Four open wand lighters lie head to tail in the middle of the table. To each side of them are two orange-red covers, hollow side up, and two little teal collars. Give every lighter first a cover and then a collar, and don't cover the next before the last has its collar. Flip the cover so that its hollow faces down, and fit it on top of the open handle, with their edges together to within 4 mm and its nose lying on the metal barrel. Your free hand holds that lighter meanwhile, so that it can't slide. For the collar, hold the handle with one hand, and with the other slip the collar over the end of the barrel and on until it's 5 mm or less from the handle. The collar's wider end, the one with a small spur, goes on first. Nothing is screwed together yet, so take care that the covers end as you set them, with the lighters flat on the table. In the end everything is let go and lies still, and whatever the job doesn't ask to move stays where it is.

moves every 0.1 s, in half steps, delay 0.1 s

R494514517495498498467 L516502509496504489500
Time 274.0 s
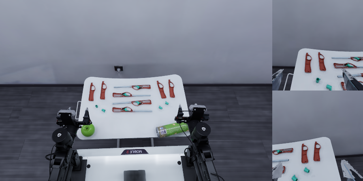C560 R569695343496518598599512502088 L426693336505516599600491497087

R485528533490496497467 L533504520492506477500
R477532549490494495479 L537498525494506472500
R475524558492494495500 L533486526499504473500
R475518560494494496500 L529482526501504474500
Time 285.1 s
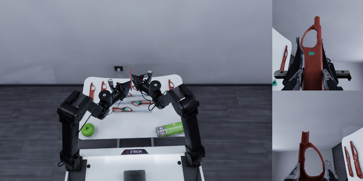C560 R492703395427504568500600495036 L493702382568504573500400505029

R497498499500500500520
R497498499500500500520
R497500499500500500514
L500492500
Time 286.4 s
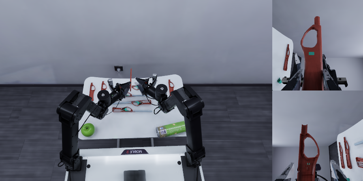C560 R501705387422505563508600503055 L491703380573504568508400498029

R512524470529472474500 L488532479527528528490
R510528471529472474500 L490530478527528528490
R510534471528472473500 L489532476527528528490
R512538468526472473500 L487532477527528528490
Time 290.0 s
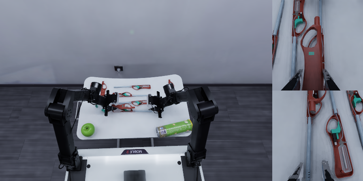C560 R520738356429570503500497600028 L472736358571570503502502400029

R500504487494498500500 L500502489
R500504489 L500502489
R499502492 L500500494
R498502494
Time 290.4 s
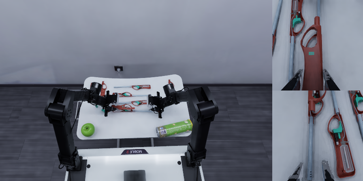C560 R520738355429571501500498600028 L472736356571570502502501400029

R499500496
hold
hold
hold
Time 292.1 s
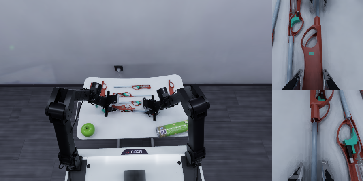C560 R512746353428569500499500600028 L472737356571570501501500400029

R502502506 L499514498498502501490
R502504506 L500514500
R502504506501502497478 L500512500
R502504506501502497478 L499508498
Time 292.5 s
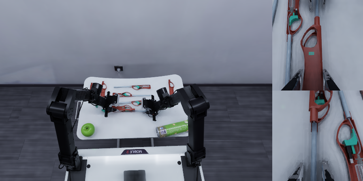C560 R512746354428569500499500600023 L472739356571571500500500400029

R501502504501502497489 L500504500
L500504500
L500504500
L500504500
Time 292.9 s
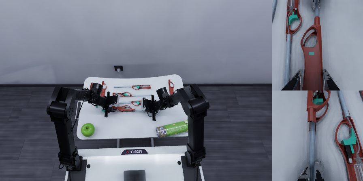C560 R512746354428570501500499600008 L472739356571571499500500400029

L500504500
hold
hold
hold
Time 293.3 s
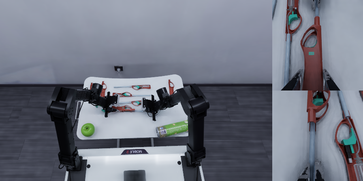C560 R512746354428570501500499600008 L472740356571571499500500400029

hold
L500510500501502502490
L500518500
L500516500
L501512502
L500512500
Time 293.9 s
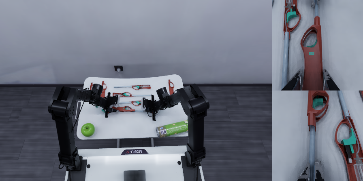C560 R512746354429570501500499600008 L472742356571571499499500400029

L500512500
L500512500
L499508498
L499504498
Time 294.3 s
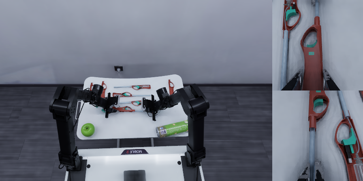C560 R512746354429570501500499600008 L472744356571571499499500400029

hold
hold
L499502498500502500518
L499502498500502500518
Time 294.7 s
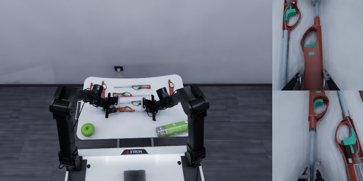C560 R512746354429570501500499600008 L472744356571571499499500400031

L499502498500500500513
hold
hold
hold
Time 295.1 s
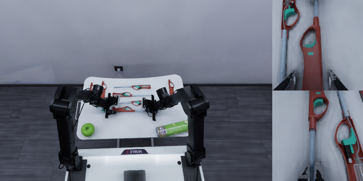C560 R512746354429570501500499600008 L472744356571571499498500400045

hold
L503504501
L504510500
L506512500
L506512498
L502508499
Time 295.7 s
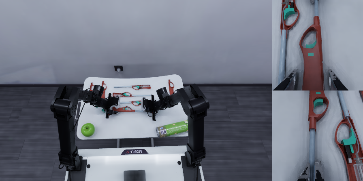C560 R512746354429570501500499600008 L473746356571571499498501400045

L500504500
hold
hold
R500500500500500500519 L500502500498498501471
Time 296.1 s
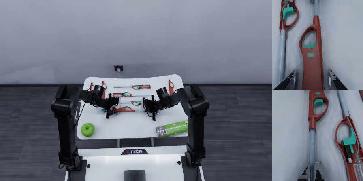C560 R512746354429570501500499600008 L473746356571571499498501400045

R500500500500500500519 L500502500498498501471
R497496499499498503513 L500502500501500502482
R495496491497496503500 L500502500501500502487
R495496491497498503500 L500502500501500502487
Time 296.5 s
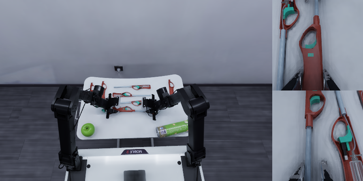C560 R513746355430571503501498600026 L473746356571570499499500400029

R495496493 L500502500501500502487
R493496494
R501478497
R508458499
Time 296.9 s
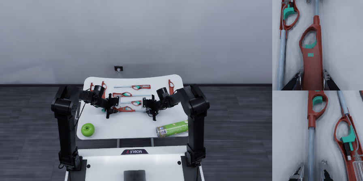C560 R513746354430571501501500600026 L473746356571571499498501400029

R526446507499506496500
R541448513498512488500
R550468514494520479500
R552486515493524475500 L497502499
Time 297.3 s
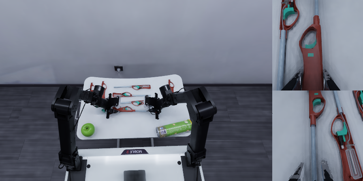C560 R519738354436577503507502600026 L473746356571571499498501400029

R555496516492528473500 L497504499499500498490
R556496518494528472500 L497504499
R554496519496530472500 L497504499
R554496519497530474500 L497504499
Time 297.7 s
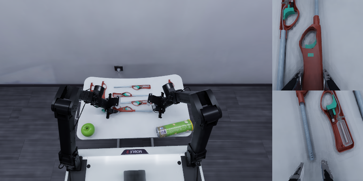C560 R528739355450586506521505598026 L473746356571570499499500400029

R534494517498520484500 L498504501
R530494517500518487500 L498504501
R530494517501518487500 L498504501
R533494515501520485500 L497504499
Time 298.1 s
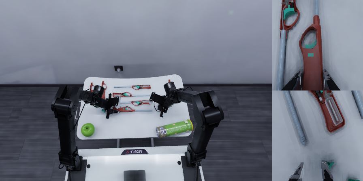C560 R536739356464593509535504594026 L473746356572570499499500400029

R523492515503514490500 L497504499
R516492515504512492500 L498504501
R514492516504510492500 L497504499
R516492515504510492500
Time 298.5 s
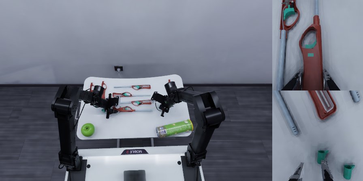C560 R540739357470595510541503591026 L473746356572569499499500400029

R516492515504510492500
R516492515502512493500
R516492515502512495500
R509494514503508497500
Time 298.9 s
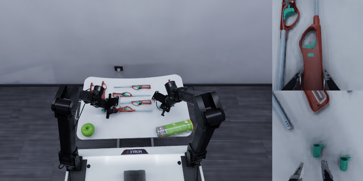C560 R543739358477597511547501588026 L473746356572569499499500400029

R504494511504504499500
R500492513
R499492513
R499494513505502502500
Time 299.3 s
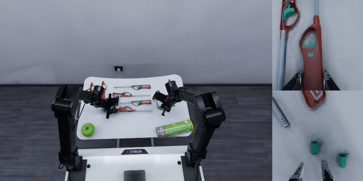C560 R544739358478597511548501588026 L473746356572569499499500400029

R498494511505502502500
R498494511
R498496507
R500498504
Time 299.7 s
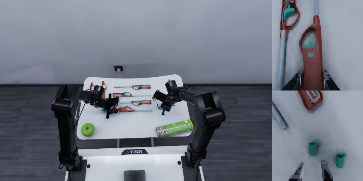C560 R544739359478597512548500588026 L473746356572569499499500400029

hold
hold
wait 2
R496512500
R492522501500502500500
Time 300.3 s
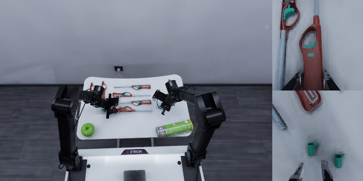C560 R544738360477596514549499587026 L473746356572569499499500400029

R493522498
R493522498
R496522500
R496524500
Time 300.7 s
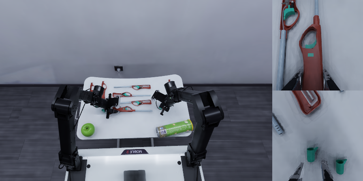C560 R542742360477596514549499587026 L473746356572569499499500400029

R497522499
R497522499
R497522499
R497520499
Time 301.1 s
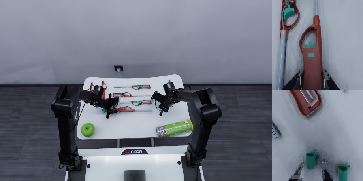C560 R541745360477596514549499587026 L473746356572569499499500400029

R499514498
R500510496
R500508496
R502508495
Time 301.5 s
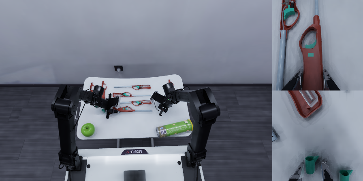C560 R541746361477596514549499587026 L473746356572569499499500400029

R503506497
R503506497
R503504497
R501504497
hold
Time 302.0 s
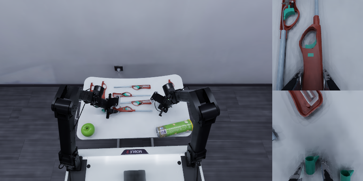C560 R541746360477596514549499587026 L473746356572569499499500400029

hold
hold
hold
R500500500500502500479
R500500500500502500479
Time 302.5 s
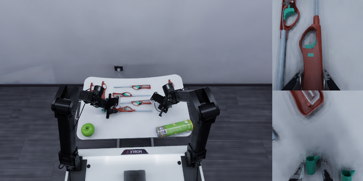C560 R541747360478596514549499587021 L473746356572569499499500400029

R500500500500502500489
R500500500500500500493
R500498500500500500493
R500498500500500500493
R497480499
R497462497500496500490
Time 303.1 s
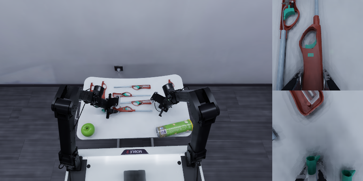C560 R541746360478597513550499587013 L473746356572569499499500400029

R486462490500482500490
R476474481500470500490
R469492473498460501490
R468498476500460500490
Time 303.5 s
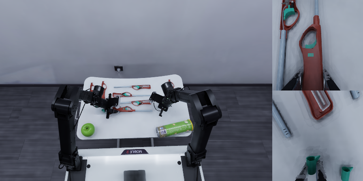C560 R538742357477597510537499593013 L473746356572569499499500400029

R478500487501472502490
R483506487499474503490
R483510489498474501490
R481510490498474501490
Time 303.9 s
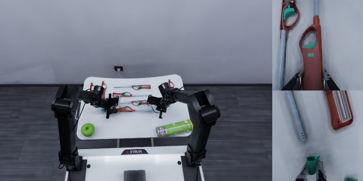C560 R535742355476597507523498597013 L473746356572569499499500400029

R486506492499482503490
R490506495499484503490
R489510498499482503490
R489512498499480503490
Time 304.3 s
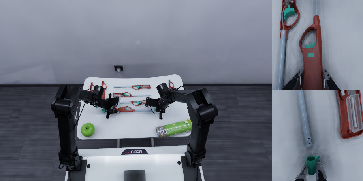C560 R533744354475597504510498599013 L473746356572569499499500400029

R489512498499480503490
R489506500499486503490
R493502498499492503490
R495498498
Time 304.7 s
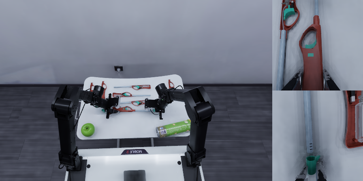C560 R532746355475597502502498600013 L473746356572569499499500400029

R497500497
R496500495
R496498495
R497498497
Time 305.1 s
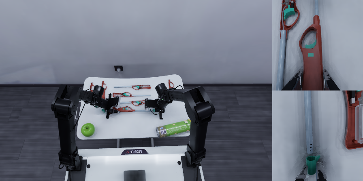C560 R532746355475597502502499600013 L473746356572569499499500400029

hold
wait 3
R497502499
R494504500
R492502501
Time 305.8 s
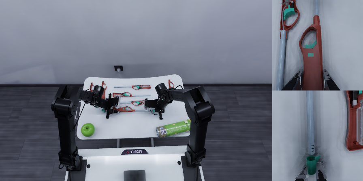C560 R531746354474597501501499600013 L473746356572569499499500400029

R490502502
R491500503
R489500504
R489500504
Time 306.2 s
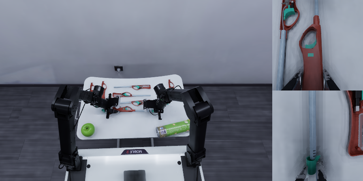C560 R530746354474597500500500600013 L473746356572569499499500400029

R486502503
R482500502
R480498503
R488498502
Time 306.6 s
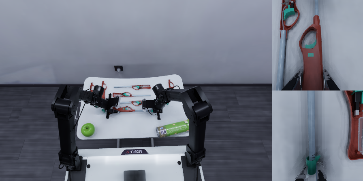C560 R527746354475597501500499600013 L473746356572569499498500400029

hold
hold
hold
R485500501
R473500501
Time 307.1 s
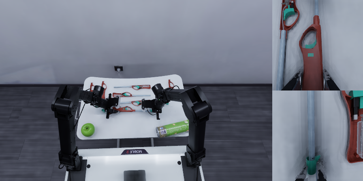C560 R526746354474597501500499600013 L473746356572569499498500400029

R462500501
R458498503
R456500501
R458500501
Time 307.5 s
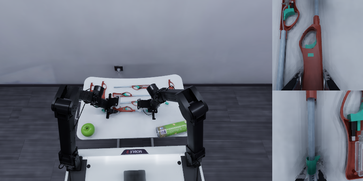C560 R518746354473596501500499600013 L473746356572569499498500400029

R458500503
R460500502
R462500501
R468500501500502500490
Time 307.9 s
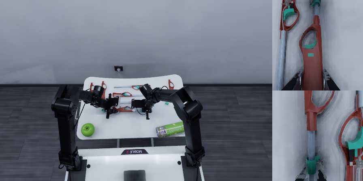C560 R509746354473596501500499600013 L473746356572569499498500400029

R475500503
R488500502
R487500500
R487498500
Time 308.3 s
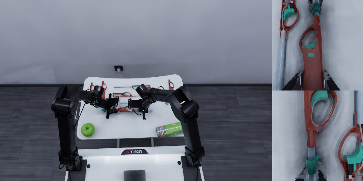C560 R506746354473596501500499600013 L473746356572569499498500400029

R484498502
R485500501
R485500501
R486498503
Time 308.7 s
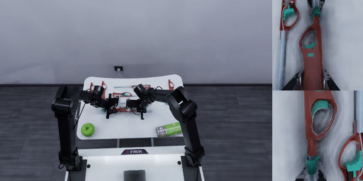C560 R503746354473596500500500600013 L473746356572569499498500400029

R492498503
hold
hold
hold
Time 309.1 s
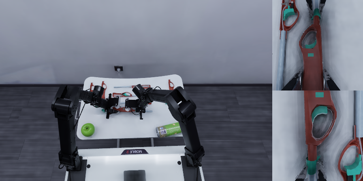C560 R502746354473596500500500600013 L473746356572569499498501400029

R501500502502500499520 L498500501
R501500502502500499520 L498500501500498504490
R501500502502500499515 L498500501500498504521
L498500501500500504521
L500496500500500500516
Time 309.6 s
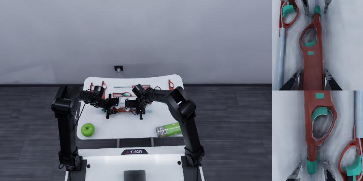C560 R502746354473596501500499600031 L473747357570572500500501400047

L504494494
L504494494
L505494496
L505494496
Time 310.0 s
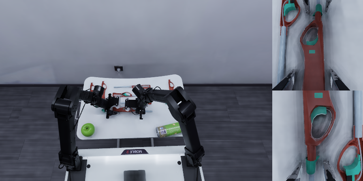C560 R502746354474596501500499600031 L472747357570572500500500400049

R500490500 L504484499
R501480502 L504476500
R501462502498502501500 L503456508501498497500
R499450503 L502438516505494496500
